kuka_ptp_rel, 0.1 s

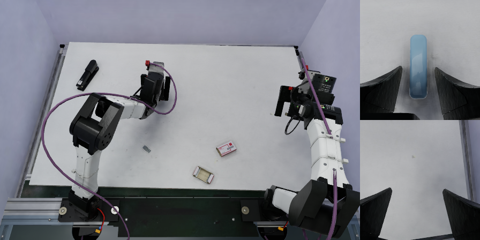R joints -16 68 58 -37 -4 -4, 301 -386 178, 67 -13 -73, -19 -98 0, 94. L joints -29 121 68 23 -19 -11, 499 96 35, 88 -10 -47, -12 -99 -1, 59. Camera -175 12 948, 49 -1 -87, 0 -100 1

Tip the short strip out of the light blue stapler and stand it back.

L: PTP_REL {A1 0.02, A2 -0.01, A3 0.03, A4 -0.01, A5 0.09, A6 0.08}
L: GRIP(54.6)
